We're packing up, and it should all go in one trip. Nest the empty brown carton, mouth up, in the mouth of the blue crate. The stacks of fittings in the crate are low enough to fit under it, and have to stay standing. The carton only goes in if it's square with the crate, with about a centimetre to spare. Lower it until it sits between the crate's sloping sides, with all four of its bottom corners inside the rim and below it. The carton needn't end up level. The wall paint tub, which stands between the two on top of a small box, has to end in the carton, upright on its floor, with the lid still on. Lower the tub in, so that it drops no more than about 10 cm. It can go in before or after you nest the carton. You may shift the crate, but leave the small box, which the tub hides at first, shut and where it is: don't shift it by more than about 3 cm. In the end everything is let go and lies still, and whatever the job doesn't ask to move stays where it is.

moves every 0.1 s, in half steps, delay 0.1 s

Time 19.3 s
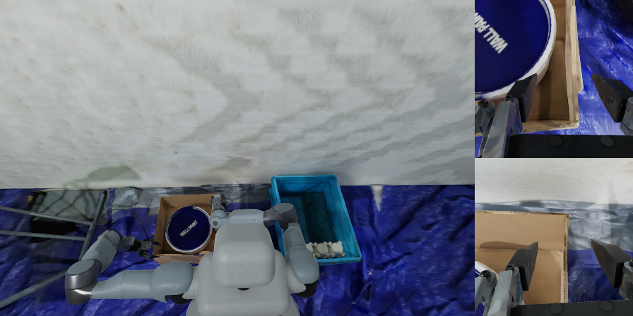C555 R467858415493572569599496515061e556780352 L381852331561579501501500400061e360730273

R503506510501512502500 L501500483499500498500
R502506508501510502500 L500500485
R503504510501510502500 L500502487499500498500
R499504504500506500500 L500500492
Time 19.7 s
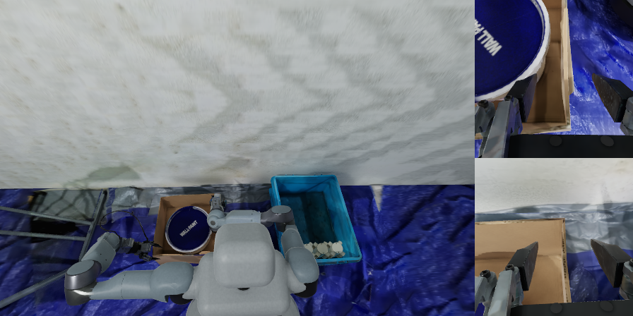C555 R468859416497571570600497507061e553783350 L381852328562579500500500400061e360730273

L496502495
hold
hold
hold
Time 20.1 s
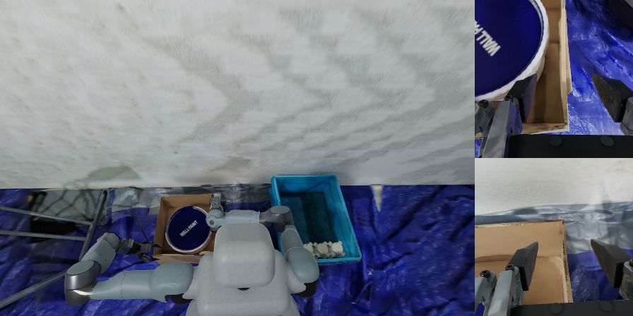C555 R468859417498571570600497506061e551783350 L381852328562579500500500400061e360730273

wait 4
R501508502 L500506500
R499516504 L500514500
R499532511500500500491 L502528499500500500490
R500538513500500500491 L502534499500500500490
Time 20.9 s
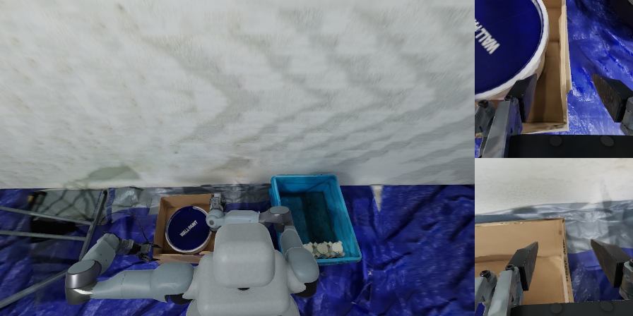C555 R467862418497572570600498506059e551784349 L381855328562578501501501400058e360730274

R505530509500500500493 L501526496498500501493
R503522510500500500491 L499522496498500501492
R500520508500500500493 L500522500500502500493
R500520508501500498495e493516485 L502518501500502500495
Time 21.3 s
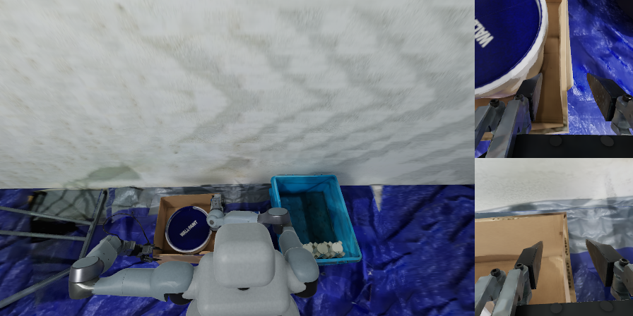C555 R467868420498572570600498506047e549785348 L381860327561579500501499400047e360733277

R500518506e495518485 L503514503
R499518502 L501514502
R501508504 L501508502
R499508504 L501508502
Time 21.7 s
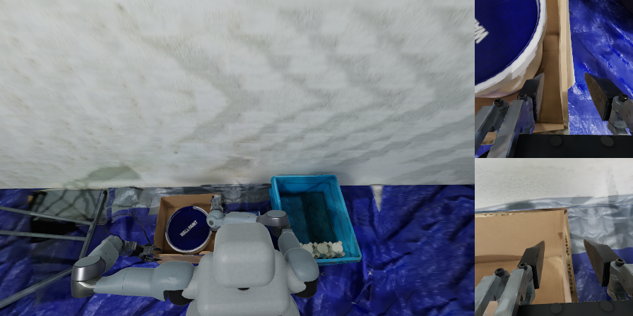C555 R468871420498571570600497506046e547788345 L381862327561579500502499400046e360735278

R498510507 L501512502
R500512506 L502512501e501524491
R501508502498500501460 L502506501501502498460e501520489
R500504500498500501460 L501502502501500498460
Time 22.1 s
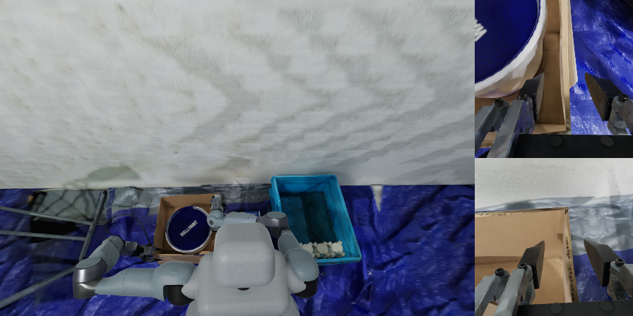C555 R468873421498572570600497506035e547789344 L381864327562579501501500400034e360737277

R499498502500498500466 L500502500500500500467
R498498501500498500485 L502502501500500500486
R494498500501498502495 L502500501500500500494
R494498500501498502495 L501502502500500500494
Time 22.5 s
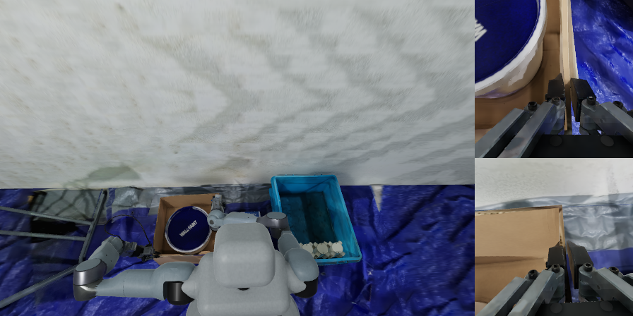C555 R468873422498572570600497506007e547789344 L381864327562579501501500400008e361738276

R494498500501498502495 L501502502500500500493
R496498499
R496498499
R496498499
R496498499
R496498499
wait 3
R500494500 L503496503
R500490500 L505490503
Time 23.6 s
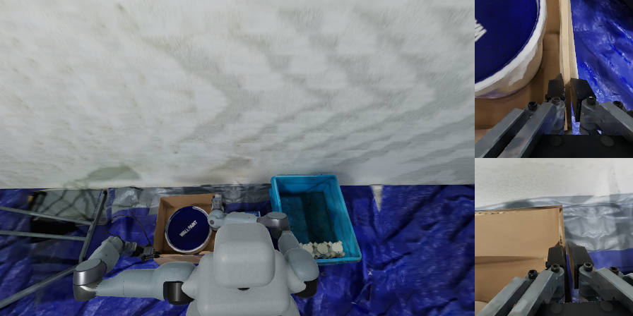C555 R468872421497571570600497507007e548789344 L381864327562579500501499400007e360737276

R504476499 L507476504
R511464501 L512462507
R519444507 L519442515
R526432509 L524428518
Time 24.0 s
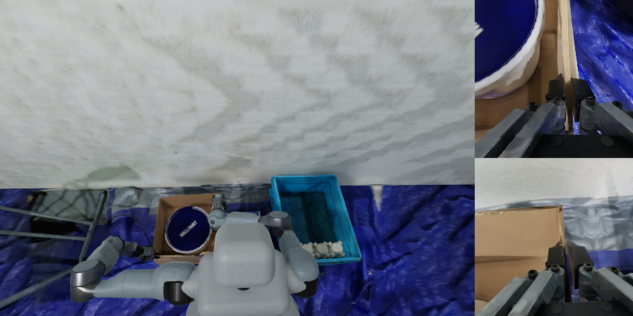C555 R469867420497572570600497507007e552788346 L383859325561579498501497400007e360733273

R533418513 L532416522
R538412514e547484511 L538408522
R544408514e550484508 L544404522506500498495
R548408513 L548402521
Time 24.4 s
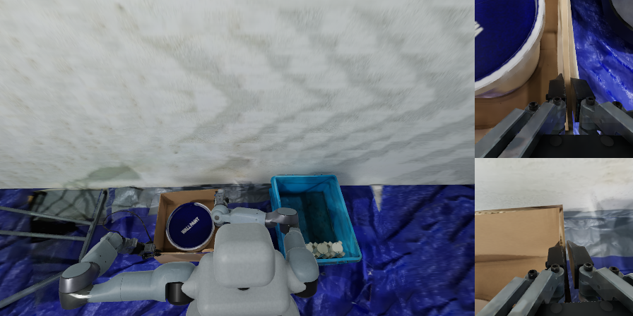C555 R475851421497572570600497508007e561784348 L389843326561579499501497400006e361721268

R556412512 L556408520
R561416515 L563414522505502496495
R572426516 L573422521
R579432513 L580428522
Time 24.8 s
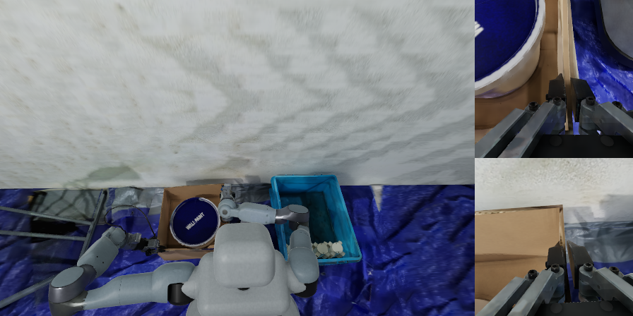C555 R487836423497572569600498508007e574779349 L400828328561579499501497400006e363711263

R577442514 L577438520
R571450514 L573448519e510470491
R562460510 L562456519e507476496
R562462510 L564456516
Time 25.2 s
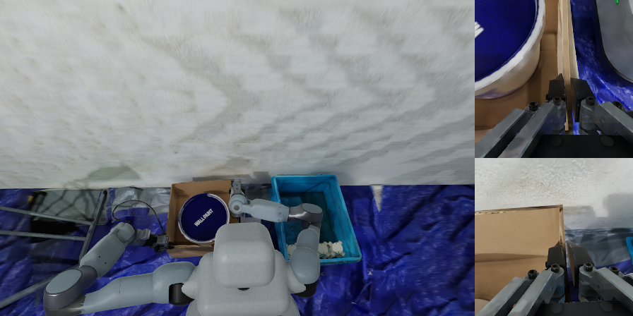C555 R501827424497572570600498507007e587774348 L414819330561579499501498400006e364706260

R566460511 L565454516
R562460512 L562456519
R562458512 L562456519
R566458511 L566454517
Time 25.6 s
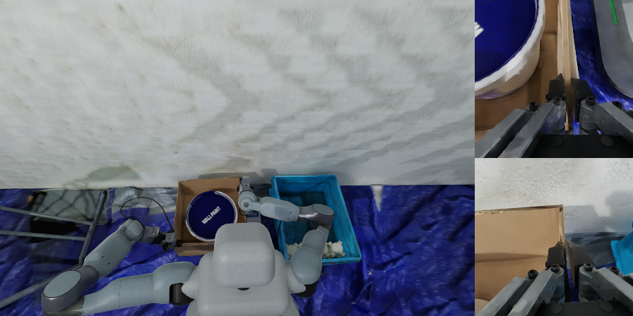C555 R512821425497572569600498507007e597769345 L425813330562579498501497400006e365705259

R562460510 L562456517
R562460510e546460486 L562456517
R566458511e549456483 L566454517
R562460512 L562458517
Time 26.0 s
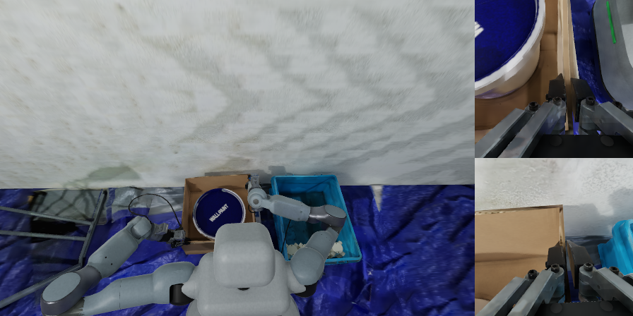C555 R524814426496572569600498507007e607763340 L437806332561579498501497400006e365705259

R564462512 L564460516
R570462510 L570458516
R566464511 L565462516506502498495
R566470511 L565468516506502498495
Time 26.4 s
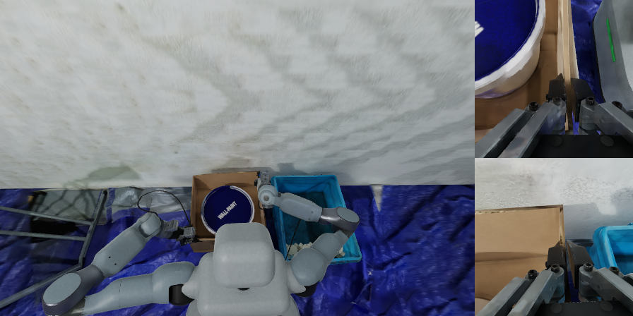C555 R536808428497572570600498507007e616756334 L449800333561579499501497400006e363710261

R572474509 L571470514
R567476509 L567472513
R568480511 L567478513506502498495
R574486511 L574482515
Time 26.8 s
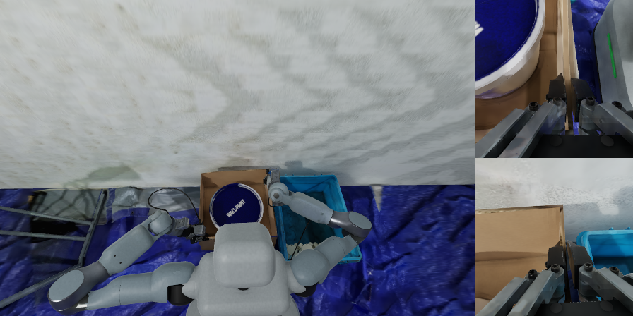C555 R548805429496572570600498508007e624751326 L461797334561579498501497400006e361721267

R571488507 L569484514505502496495
R571492507 L569484514505502496495
R576494508 L574486515506500498495
R571496507 L569486514505502496495
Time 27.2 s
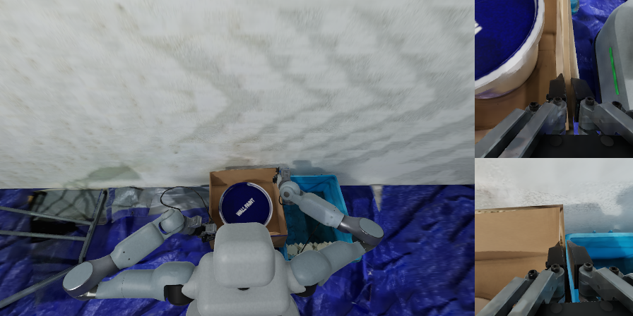C555 R564804430497571570600497508007e631746316 L477797335561579498501497400006e361737280

R571496507 L569486514505502496495
R578496508e520470463 L573488513505502496495
R571496506498504499495e517472468 L567488513506502498495
R569496506 L565490514506502500495e517434604
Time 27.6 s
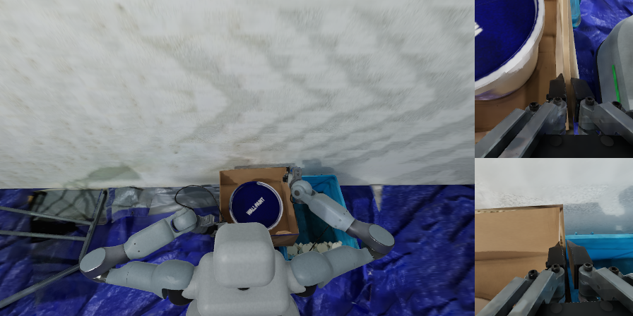C555 R576804431498572570600497507006e634742309 L489796336562578498502496400006e364742295

R573496507 L567492515507502502495
R571496506 L563492514506502500495
R571498506 L563492514
R577498506 L571490514
